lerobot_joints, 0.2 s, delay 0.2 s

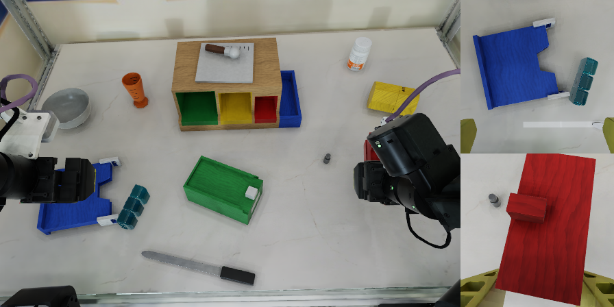R joints 34 56 35 -41 23 30, 229 -230 105, 58 -7 -81, -3 -100 6, 45. L joints 3 51 54 -68 0 5, 199 315 181, 41 3 -91, -1 -100 -4, 93. Camera -41 14 619, 54 4 -84, -1 -100 -5
{"right_j1.pos": 34.2, "right_j2.pos": 56.0, "right_j3.pos": 35.0, "right_j4.pos": -40.8, "right_j5.pos": 22.7, "right_j6.pos": 29.7, "right_grip.pos": 49, "left_j1.pos": 3.2, "left_j2.pos": 51.5, "left_j3.pos": 54.2, "left_j4.pos": -68.0, "left_j5.pos": -0.4, "left_j6.pos": 5.1, "left_grip.pos": 100}

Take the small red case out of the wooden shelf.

{"right_j1.pos": 15.0, "right_j2.pos": 55.0, "right_j3.pos": 26.3, "right_j4.pos": -23.3, "right_j5.pos": 9.5, "right_j6.pos": 11.1, "right_grip.pos": 0, "left_j1.pos": 3.2, "left_j2.pos": 51.5, "left_j3.pos": 54.2, "left_j4.pos": -68.0, "left_j5.pos": -0.4, "left_j6.pos": 5.1, "left_grip.pos": 100}
